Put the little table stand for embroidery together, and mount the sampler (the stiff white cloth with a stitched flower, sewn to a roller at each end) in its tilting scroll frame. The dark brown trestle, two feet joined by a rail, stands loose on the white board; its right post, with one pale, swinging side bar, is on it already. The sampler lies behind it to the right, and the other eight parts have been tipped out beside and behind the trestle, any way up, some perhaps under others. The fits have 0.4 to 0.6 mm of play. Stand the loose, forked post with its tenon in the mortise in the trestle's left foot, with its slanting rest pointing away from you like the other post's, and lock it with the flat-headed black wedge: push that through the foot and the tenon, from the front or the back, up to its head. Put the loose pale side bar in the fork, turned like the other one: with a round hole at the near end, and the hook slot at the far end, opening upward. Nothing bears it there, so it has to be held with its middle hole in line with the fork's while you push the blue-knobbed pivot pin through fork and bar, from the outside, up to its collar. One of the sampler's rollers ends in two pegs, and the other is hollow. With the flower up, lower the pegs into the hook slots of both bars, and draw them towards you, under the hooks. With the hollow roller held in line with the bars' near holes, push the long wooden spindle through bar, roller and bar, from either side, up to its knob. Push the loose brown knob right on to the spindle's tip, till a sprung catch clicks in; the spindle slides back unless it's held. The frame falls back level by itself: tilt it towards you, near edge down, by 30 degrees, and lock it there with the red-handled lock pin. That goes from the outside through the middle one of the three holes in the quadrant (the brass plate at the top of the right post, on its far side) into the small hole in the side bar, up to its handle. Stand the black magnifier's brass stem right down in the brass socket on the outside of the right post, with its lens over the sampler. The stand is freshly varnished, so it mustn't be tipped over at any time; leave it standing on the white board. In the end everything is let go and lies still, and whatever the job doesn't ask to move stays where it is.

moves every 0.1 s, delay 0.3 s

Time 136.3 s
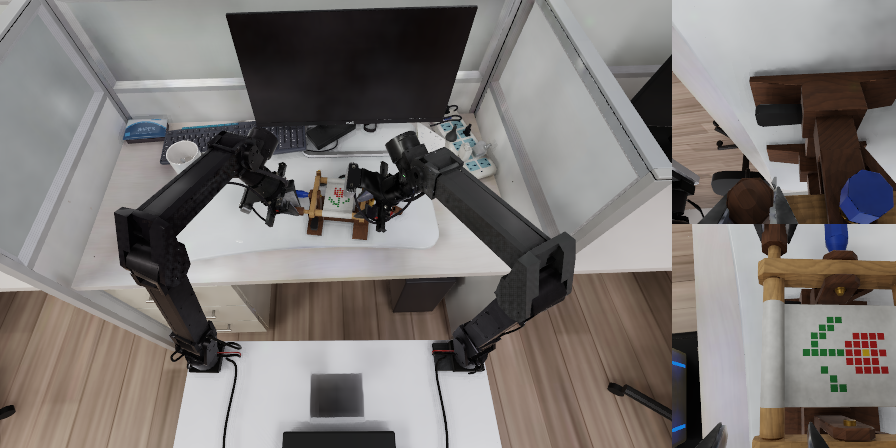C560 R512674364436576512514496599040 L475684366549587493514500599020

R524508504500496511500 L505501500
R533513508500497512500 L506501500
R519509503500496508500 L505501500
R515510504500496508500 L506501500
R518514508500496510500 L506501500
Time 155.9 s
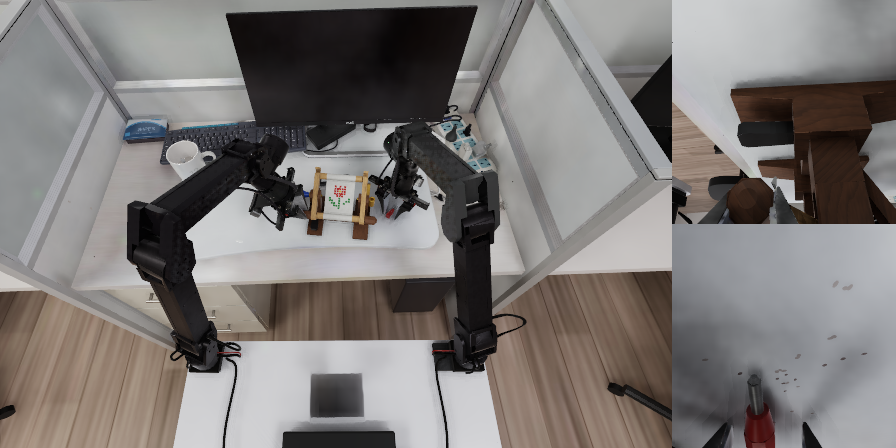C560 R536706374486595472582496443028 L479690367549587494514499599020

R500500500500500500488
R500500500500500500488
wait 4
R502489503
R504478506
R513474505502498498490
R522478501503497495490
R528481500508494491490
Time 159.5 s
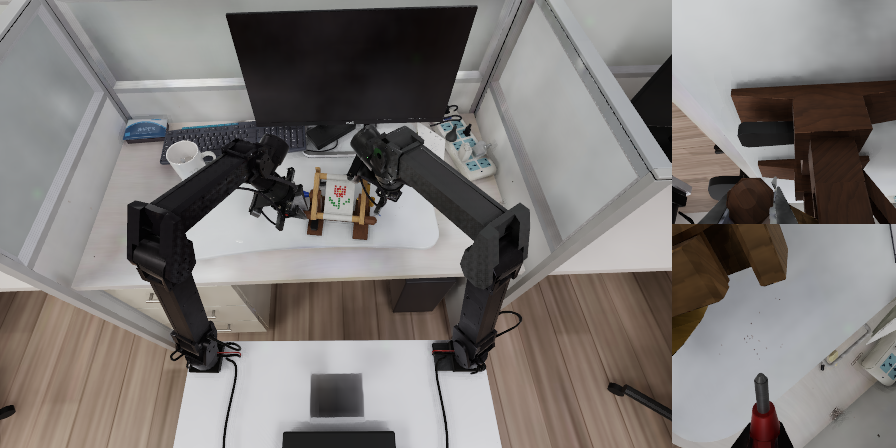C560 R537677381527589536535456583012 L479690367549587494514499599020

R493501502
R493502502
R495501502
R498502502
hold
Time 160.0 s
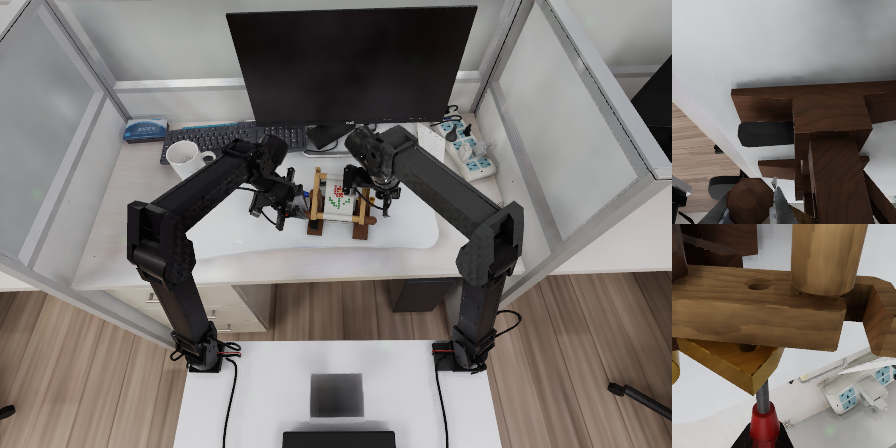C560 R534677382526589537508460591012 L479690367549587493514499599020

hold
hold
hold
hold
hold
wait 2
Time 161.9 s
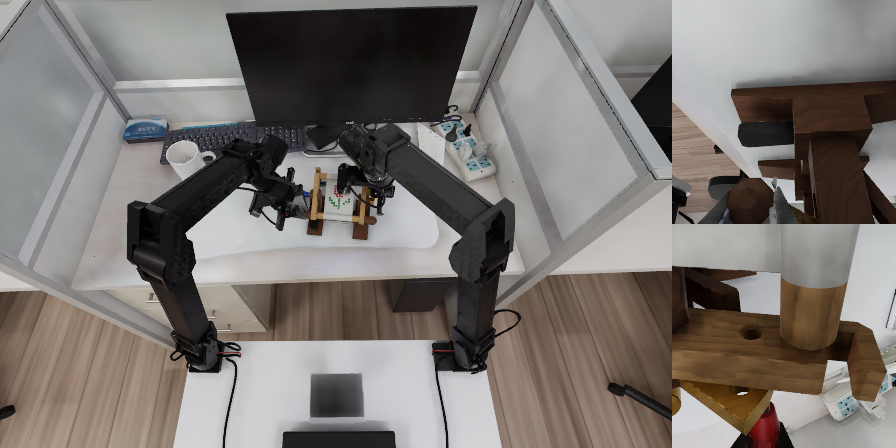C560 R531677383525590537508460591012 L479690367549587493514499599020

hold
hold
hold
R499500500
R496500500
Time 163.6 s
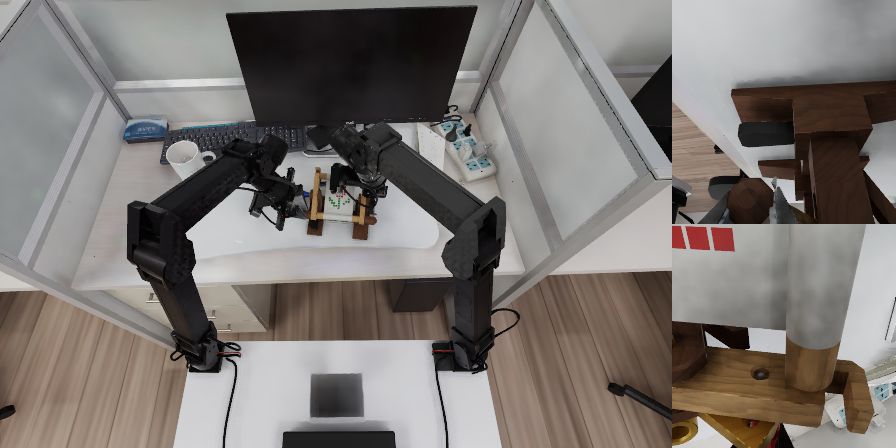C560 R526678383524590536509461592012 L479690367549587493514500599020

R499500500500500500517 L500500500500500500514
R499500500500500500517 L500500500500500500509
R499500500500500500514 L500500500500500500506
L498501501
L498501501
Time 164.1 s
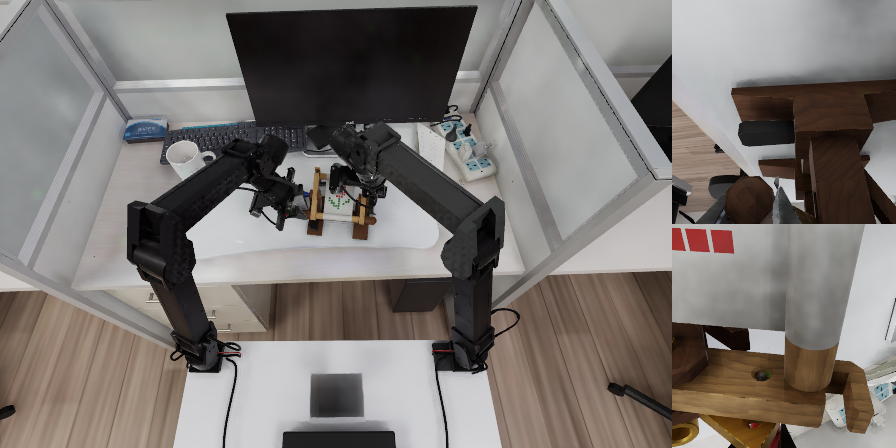C560 R526678383524590536509461592014 L479690367549587493514500599022

L498501502
L498501501
R500491497 L496492501
R499482494500500501500 L494483501
R503477495499498505500 L493477500
R507476497497497508500 L493476498
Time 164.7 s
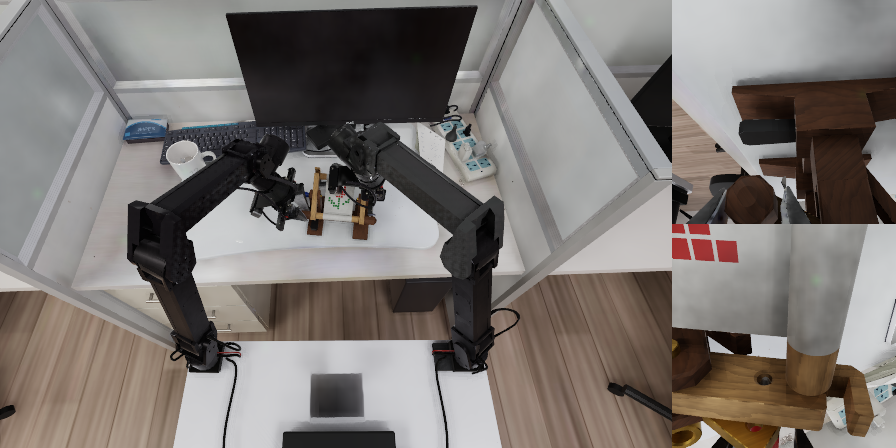C560 R525677383524590536509461592028 L479690367549587493514500599029

R513480505496496513500 L495483498
R516486510495495516500 L497492498
R512494514495493519500 L499497498
R506497516495492520500 L500497499
R501501516496491521500 L500497499
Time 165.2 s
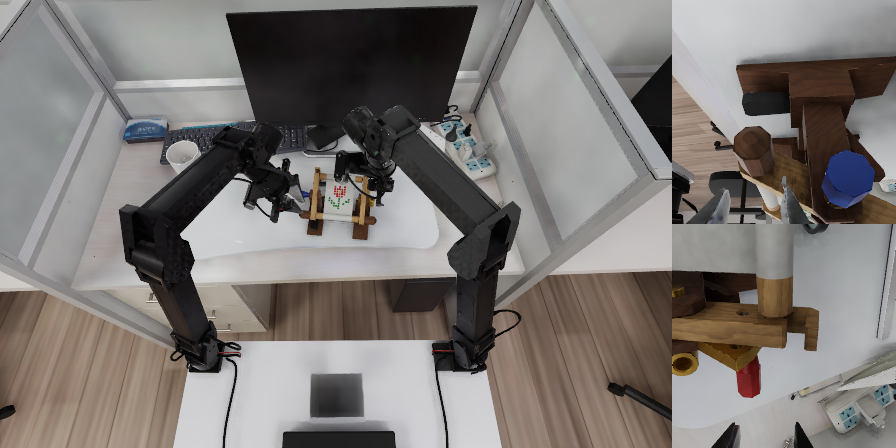C560 R527669383514593534512464593028 L477682368549587494514500599029

R498504516495491521500 L500497499
R493510516495492521500 L500498499
R489513516495492521500
R485515517496492521500
R482518517495492521500
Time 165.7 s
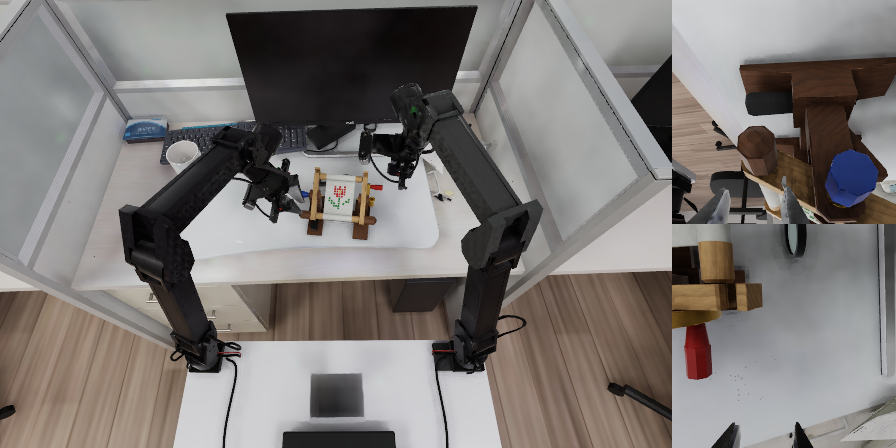C560 R533670391480595524514478597028 L477682368549587493514500599029

R478521517495492522500
R475522516496493522500
R474521515497493520500
R477518512498494516500
R480515509498495513500
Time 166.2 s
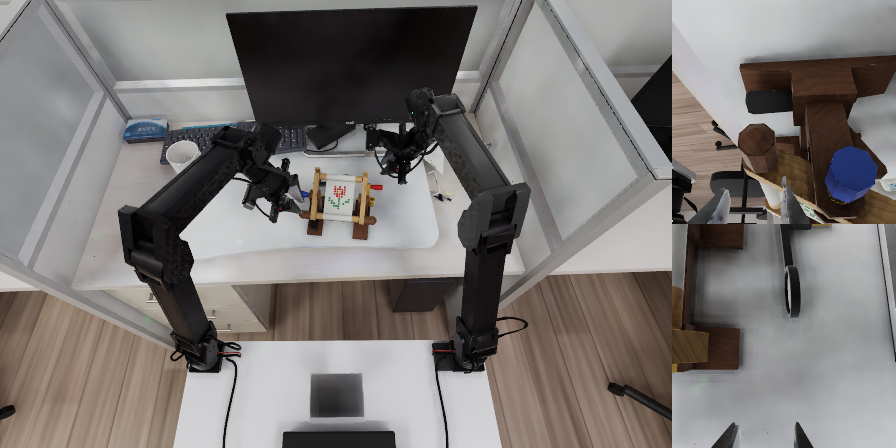C560 R527680399450586513510491599028 L477682367549587493514500599029

R484508507499497511500
R486506505500497509500
R488504504500498508500
R489504503500498507500
R490504502499498506500
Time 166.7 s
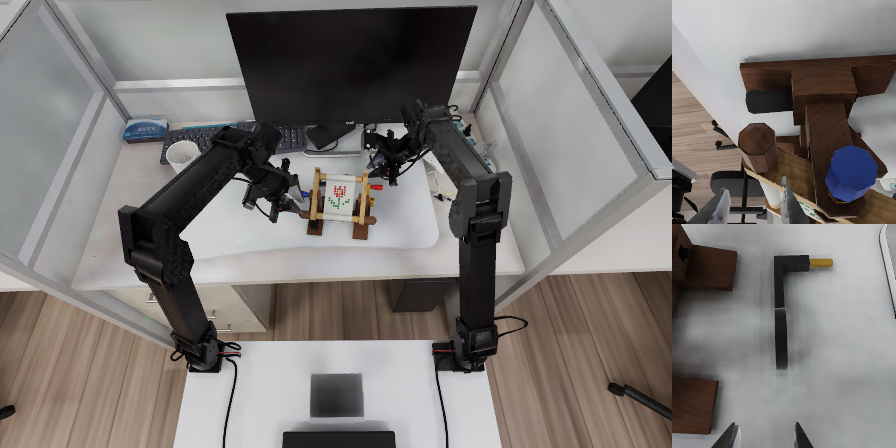C560 R519690404434575506506498600028 L477682367549587493514500599029

R490503501499498505500
R490503500499498505500
R490501501500498505500
R491501501500498505500
R494499500500498504500
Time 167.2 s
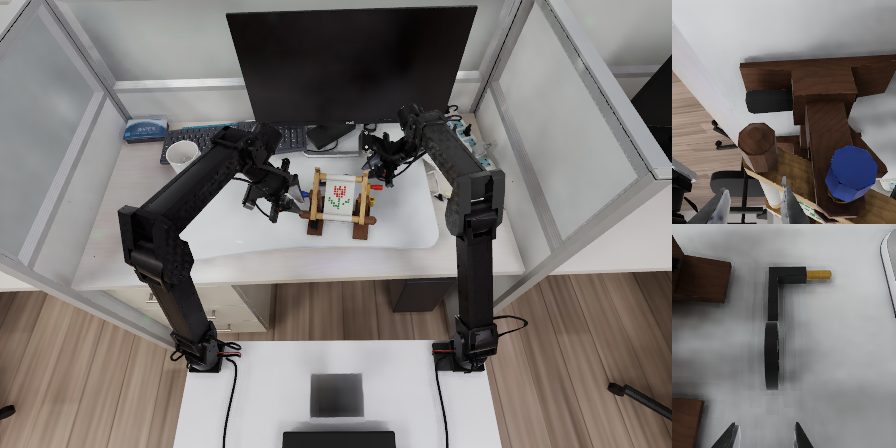C560 R516693405430571504505499600028 L477682367549587493514500599029

R495497500500499503500
R496496499501499503500
R496497499
R496496499
R496495499
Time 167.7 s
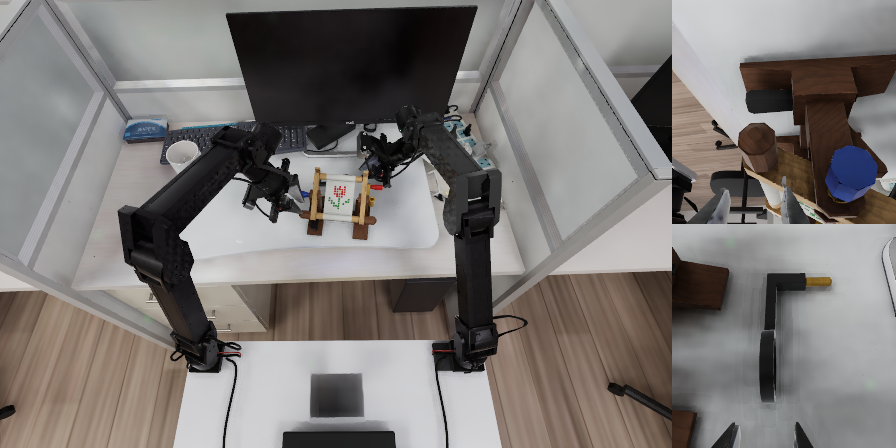C560 R514694406428569503504499600028 L477682367549587493514500599029

R497496499
R499497500
R500498500
R500498499
hold
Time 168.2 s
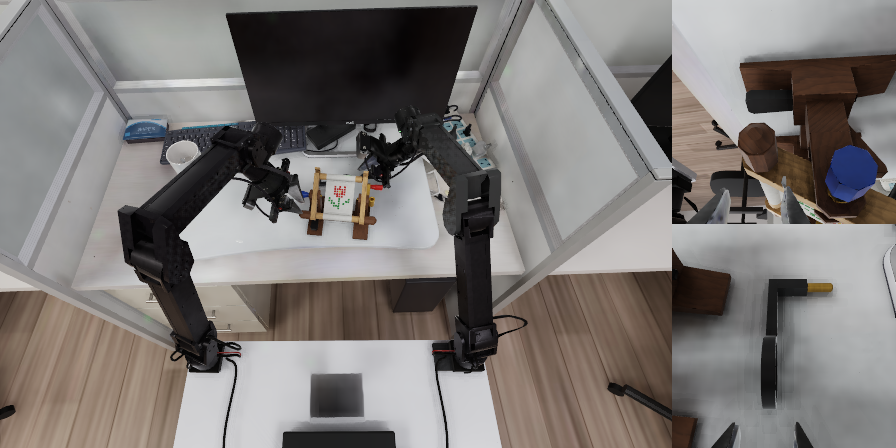C560 R514694406426568503503499600028 L477682367549587493514500599029

hold
hold
hold
hold
R495507500
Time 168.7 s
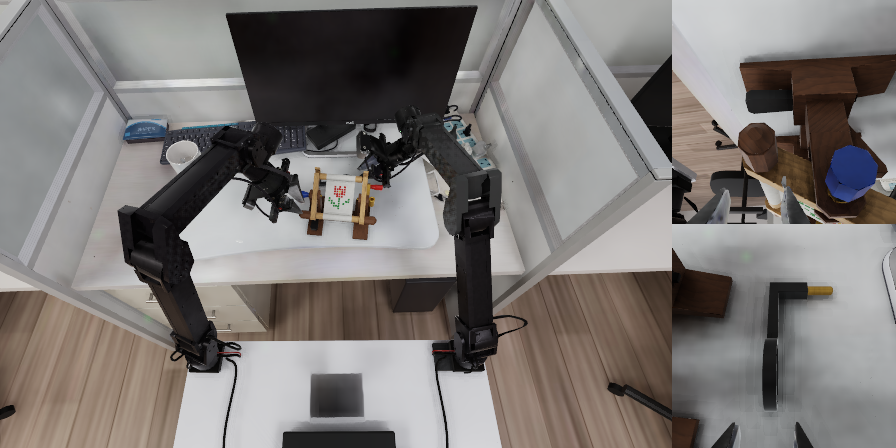C560 R513694406426567503503499600028 L477682367549587493514500599029

R491513501
R491513500
R493514501
R495515501
R494515501
R494514500
R496513501
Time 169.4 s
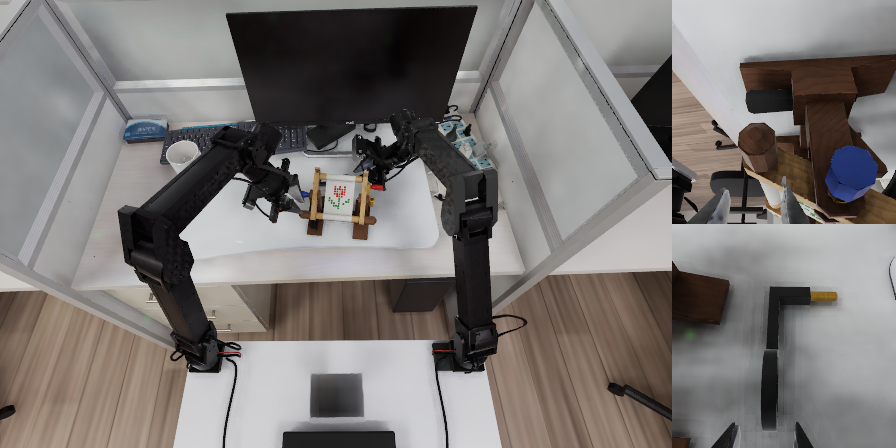C560 R510697406426567503503498600028 L477682367549587493514500599029

R497513501
R497513501
R497513501
R498510501
R500508501
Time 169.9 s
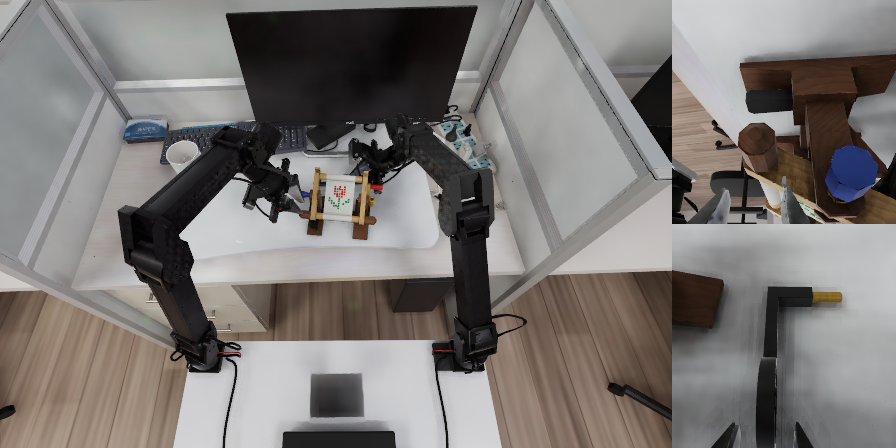C560 R508700406425566503503498600028 L477682367549587493514500599029

R501507500
R501507500499501497500
R501507501499501497472
R501506500499500498472
R501503500500500499484
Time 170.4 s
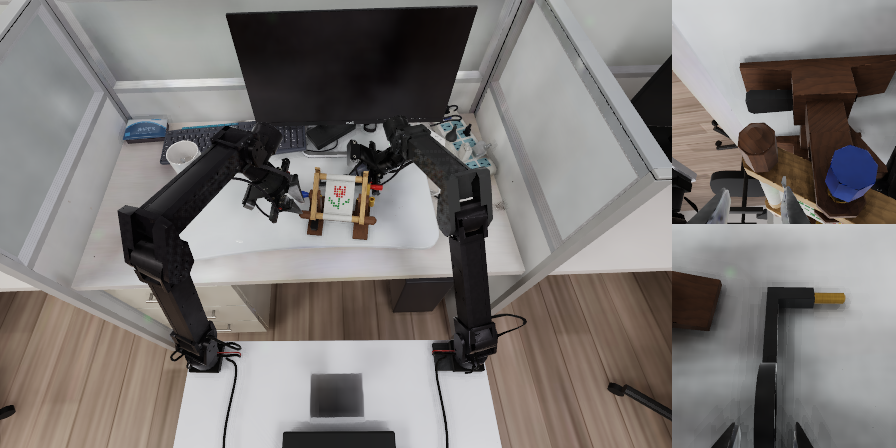C560 R507701406425566503503498600028 L477682367549587493514500599029

R501502500500500499493
R501502500500500499493
R501502500500500499493
R501502500
R501502500
R501502500
R501502500
R501502500
R501502500
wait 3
R505494504 L505493500505500501500
R510486507500501500493 L509487499509501501500
R516475506499502500493 L515479499514502502500
R520464505498503502493 L517476499516503502500
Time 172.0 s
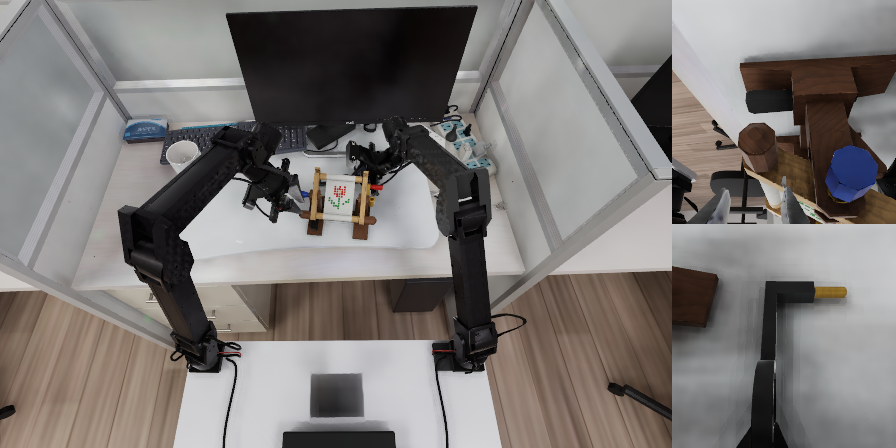C560 R507702406426568503503499600008 L477681367549587494514499599029

R523454496495506503493 L519473499518503503500
R525450487493508502493 L519472501520502502500
R525444481491511501493 L520471502520502502500
R524442479491513501493 L520471502520502502500
R522445475490515500493 L520471502520502502500
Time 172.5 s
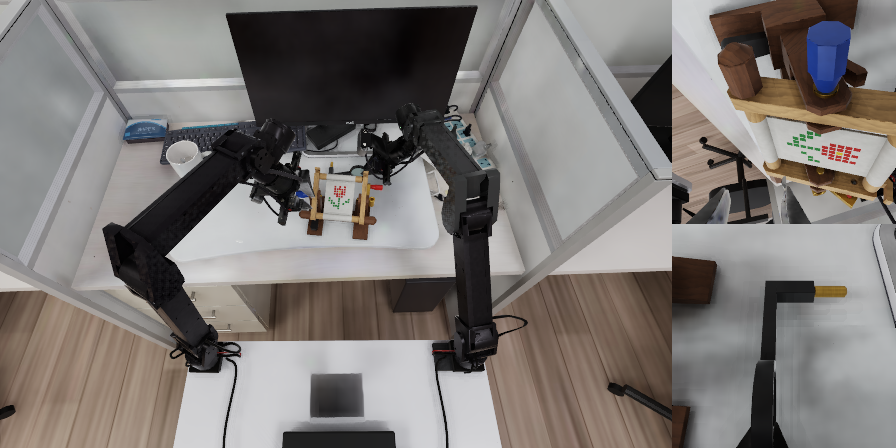C560 R516695408430571504508503600008 L484672365548587508520480596029

R520447474489516500493 L520469503521501502500
R515451473489517501493 L520469503520501502500
R512454472489518502493 L519469503520501502500
R507457472491518502493 L515474503517501501500
R504461472491517502493 L513477504515501501500
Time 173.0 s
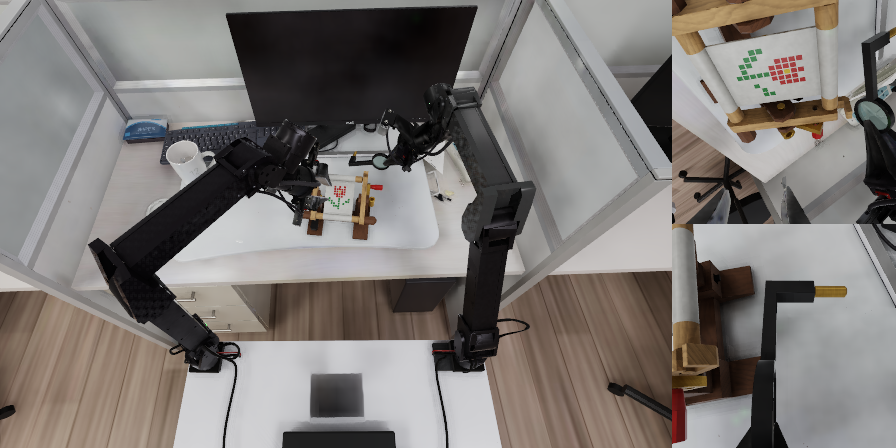C560 R530672396436577507533519593008 L495658364548581533527451583029

R500473482494511503493 L508485505510500500500
R497476481494512504493 L504491505506499500500
R495474477493515504493 L500496505503499500500
R491469472493518504493 L500497504
R488471471493519505493 L501497503
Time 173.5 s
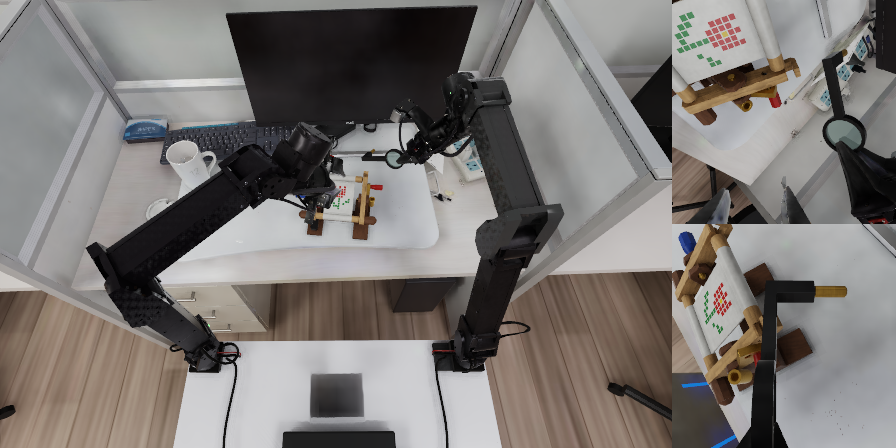C560 R536659385441580511556530578008 L501649363548574547530436571029

R484478473492519505493 L501497503
R482480474493519506493 L500497503
R477483475494519506493 L500498502
R475485475494520507493
R482487487497513506493
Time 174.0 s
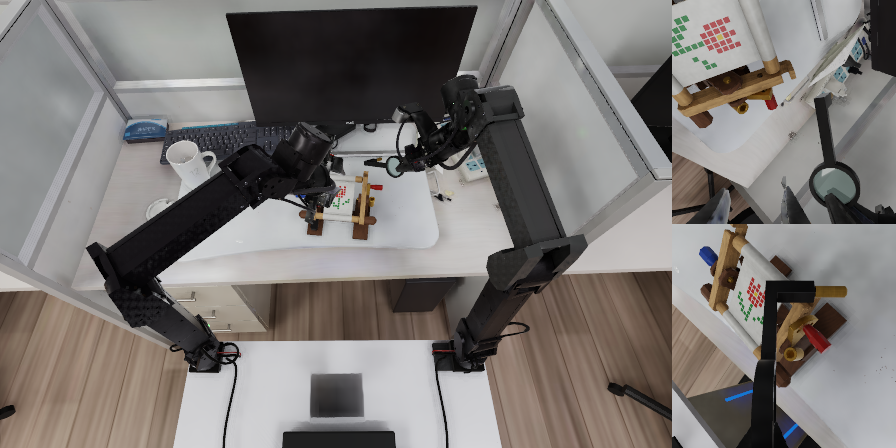C560 R533650371445582517575539554008 L501648364548574548530435570029

R482490490498511506493
R480493490498510506493
R478491487499509507493
R483491492500508507493
R485492495500506506493
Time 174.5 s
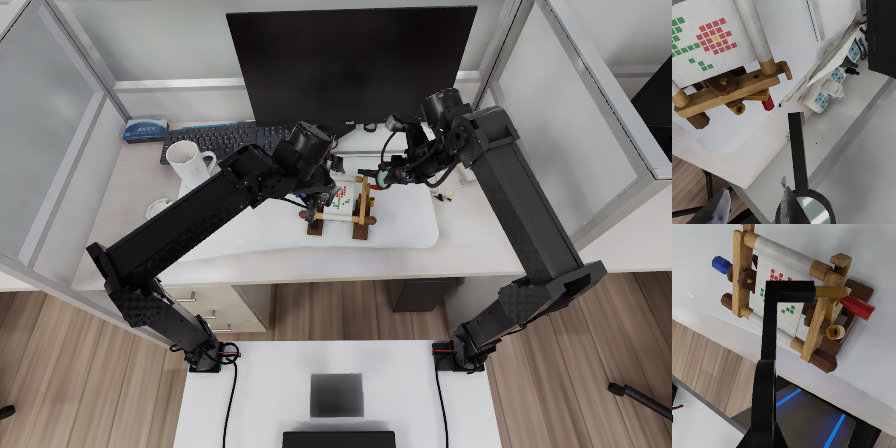C560 R525649361449583522584544531008 L501648364548573549530434569029

R486493496500504506493
R487492496501503505493
R488492497501503505493
R488492497501502505493
R489492497501502506493
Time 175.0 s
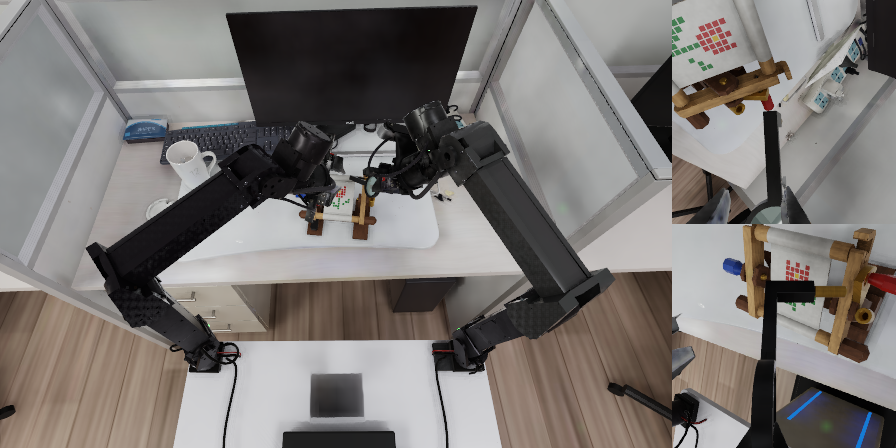C560 R520649357449582525586547521008 L501648364548573549530434569029

R489492496501502506493
R491491498502501505493
R493491500502500505493
R494491501502499504493
R494491500502499504493
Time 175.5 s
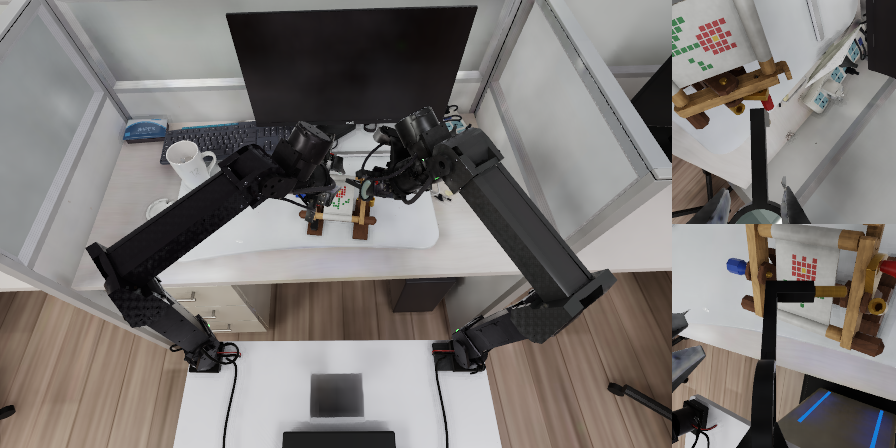C560 R517650355450582526586548515008 L501648364548573549530434569029

R495491500502499504493
R495492500502498504493
R495492500502498504493
R497494500502499503493
R498497500
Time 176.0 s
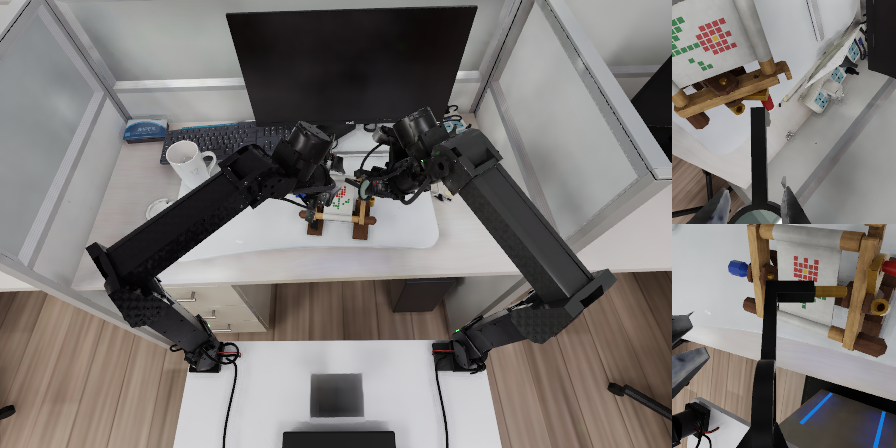C560 R516649355450582527586548514008 L501648364548573549530434569029

hold
hold
hold
hold
hold
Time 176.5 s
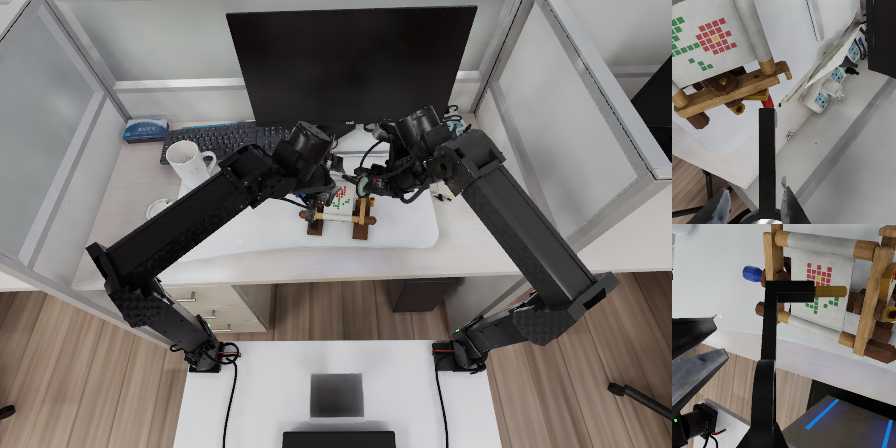C560 R515647355447580529585551516008 L501648364548573549530434569029

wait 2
L505507505
L509512510501501500500
L509513509
L508512507
L507510506
L507511506
L506511505
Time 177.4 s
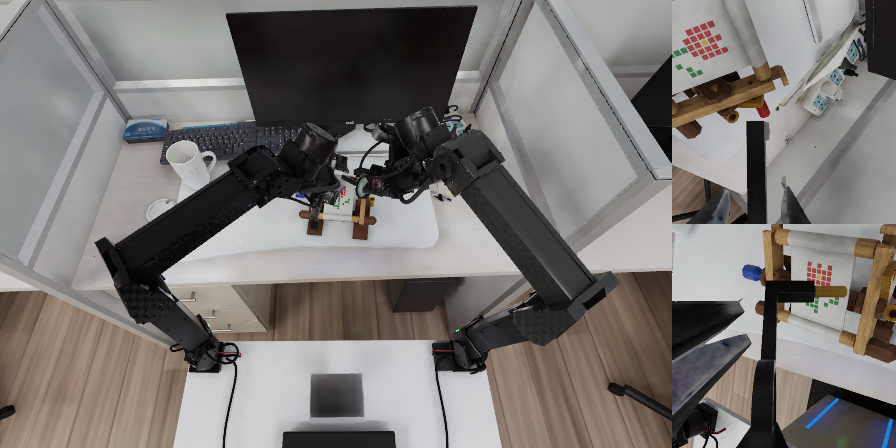C560 R515648355447580528585551516008 L504651367548572550530433568029

L506509504
L504507501
L504507501
L504507502500501500500
L505509503
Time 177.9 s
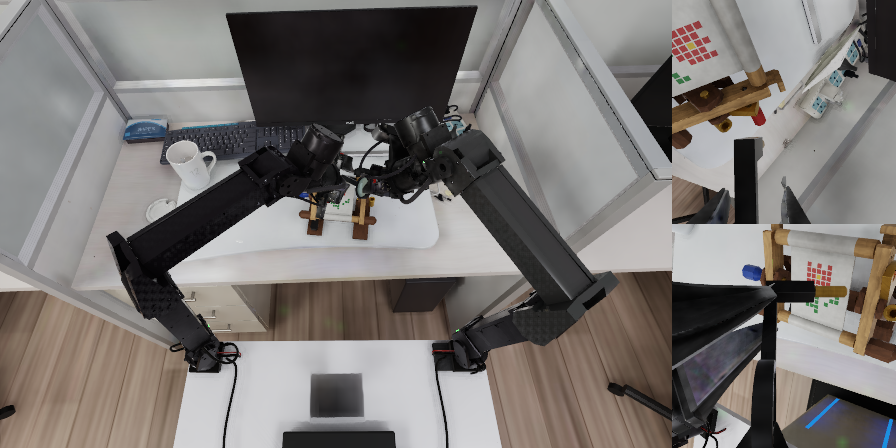C560 R515648355447580528585551516008 L506654370548572550530433568029

L503507502
L502505500
L501503499499501500471
L501503499499501500471
L501503499499501500485
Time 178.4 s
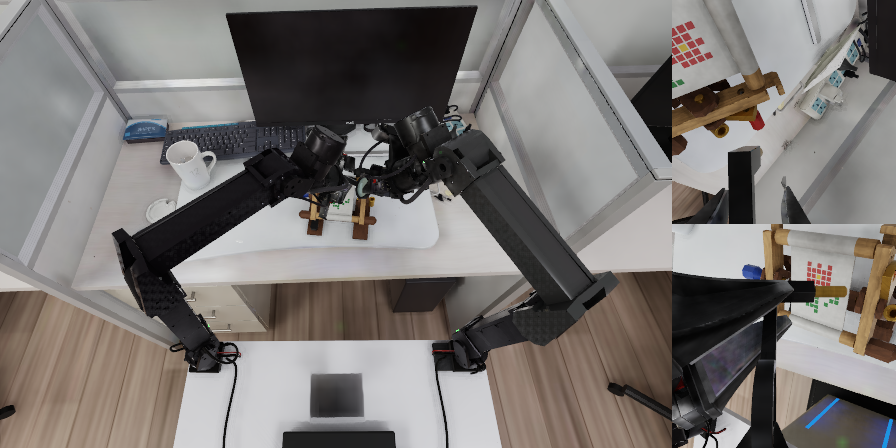C560 R515648355447580528585551516008 L507655371548572550530432567029

L502502499499501500491
L502502499499501500491
L501502500500500500491
hold
hold
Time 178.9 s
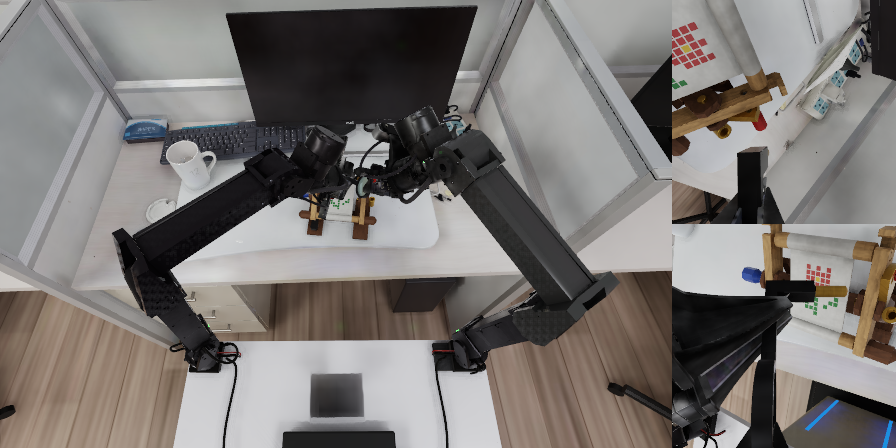C560 R515648356447580529585551516008 L507656371548572550531433568010

R499499498
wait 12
R499499499499499501521
R499499499499499501521
R501500501500500500516
R506503506501503497500 L502499498
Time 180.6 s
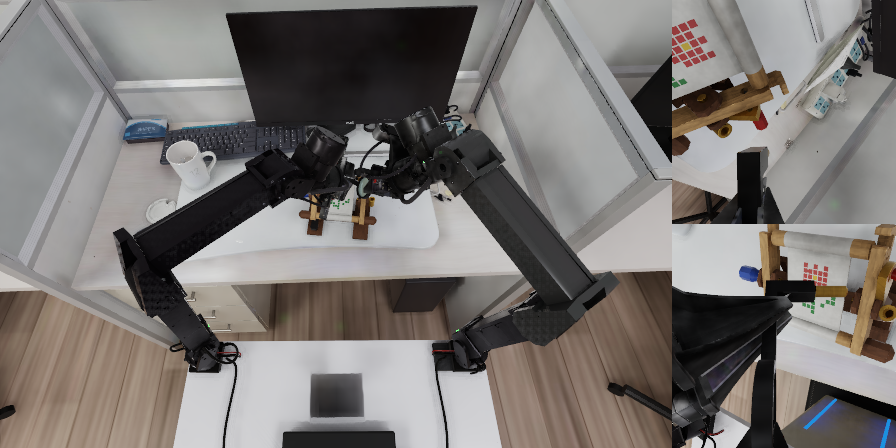C560 R515648355447580529585550516008 L508656371549572550531433567010

R506504506501504497500 L502499498
R505504506501503497500 L501499498
R504503504501502498500 L502499498
R502502502
R501501501
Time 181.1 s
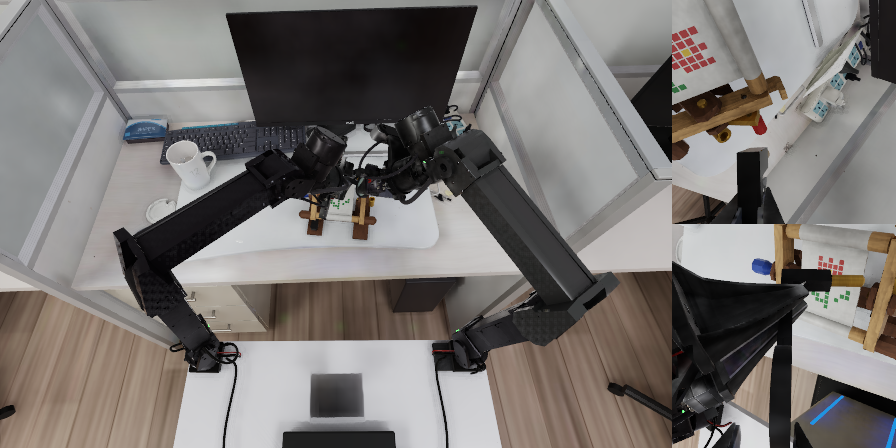C560 R514647354444579526583553518027 L507656371547572551530433567010

R506493499
R512485496500501499500
R519481493501501501500 L500500500511517512491
R522483490502501502500 L500500500522534525491
R524499491505500507500 L500500500530545533491
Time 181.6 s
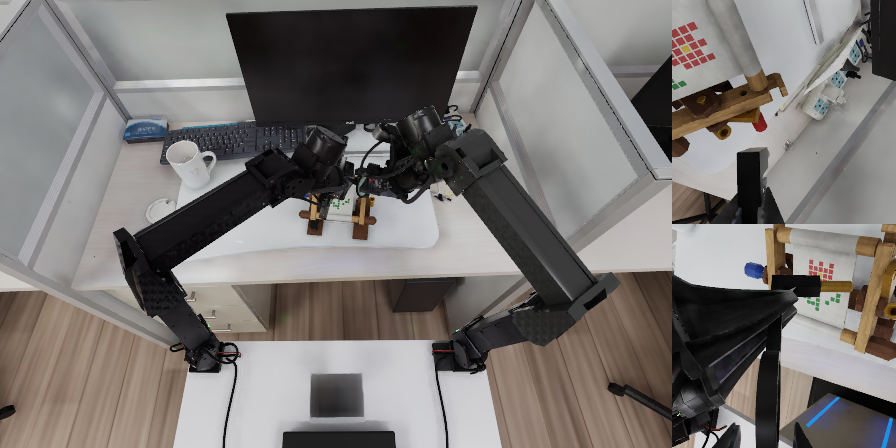C560 R515647355446580528584551516027 L508656371548572550530433568010

R524515493508500510500 L499500500532547535491
R520525499511499511500 L499500501529543532491
R515525503514499511500 L499500501526539529491
R512523504514498510500 L500500501523533524491
R511523504514498509500 L499500501522532523491
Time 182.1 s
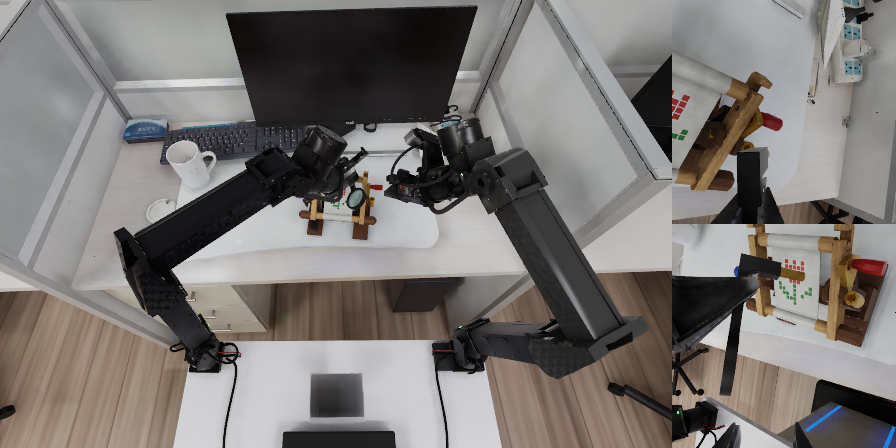C560 R528647351442574535581556516027 L508656371548572550578439513010

R512525503514498508500 L500500501522532524491
R512526502514499507500 L500500501522532523491
R512526502515499506500 L499500501522532524491
R512527503515498505500 L500499500523532524491
R511527503515498504500 L500499500522532523491
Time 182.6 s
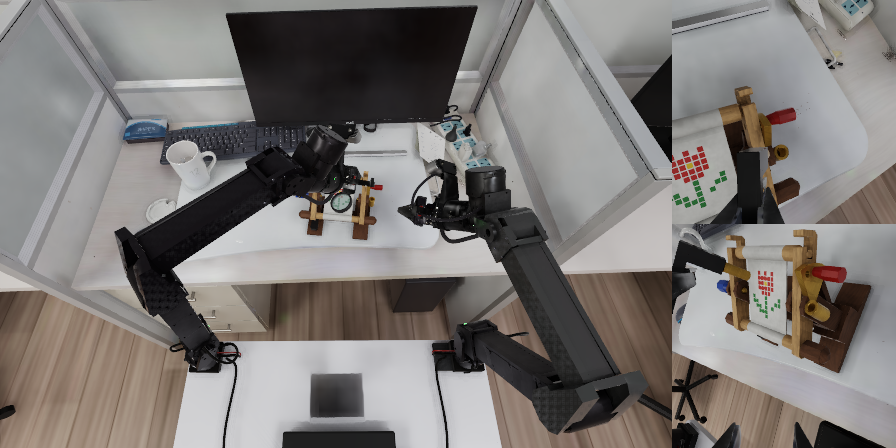C560 R536662352434558548574562526027 L509656371548572550585476453010

R511527502515498503500 L500499501523532524491
R511527502515498503500 L499499501523533524491
R511526502514498502500 L500499501522532523491
R509525501514498502500 L506501504510524516491
R509525501514498501500 L511502506498516509491
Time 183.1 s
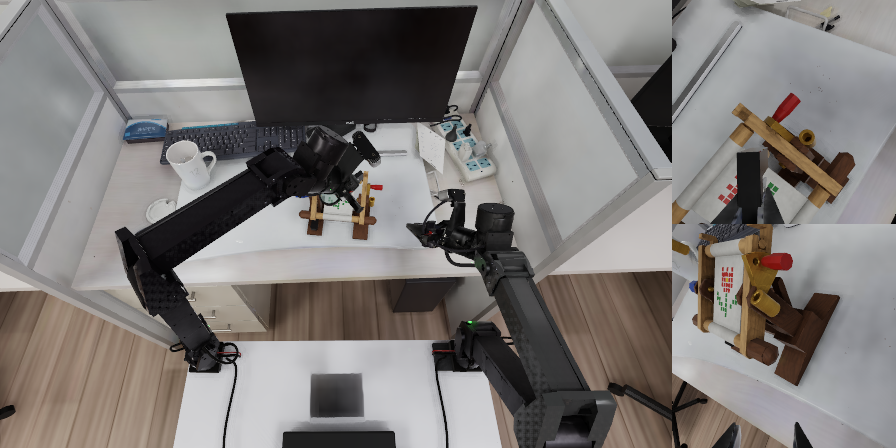C560 R543678352432544559571560537027 L509656370548572550551523417010

R505513501510498501500 L514507506489512505491
R501500501507498500500 L513510504485511505491
R498494501504498500500 L511513501483511504491
R498498499 L507514498481511504491
R498499499 L504516495481510502491
